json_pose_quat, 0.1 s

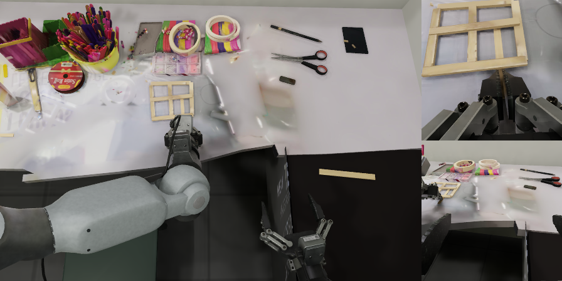R 421 -199 153, 95 16 -27, 17 -99 0, 100. L 648 28 10, 72 6 -69, 8 -100 0, 3. Camera 322 -13 854, 31 -4 -95, -1 -100 4
{"right": {"position": [0.421, -0.199, 0.153], "rotation": [0.052, -0.795, -0.065, -0.600], "gripper": 0.100}, "left": {"position": [0.648, 0.028, 0.010], "rotation": [0.015, -0.918, -0.035, -0.394], "gripper": 0.003}}

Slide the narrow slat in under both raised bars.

{"left": {"position": [0.651, 0.029, 0.016], "rotation": [0.016, -0.919, -0.035, -0.392]}}
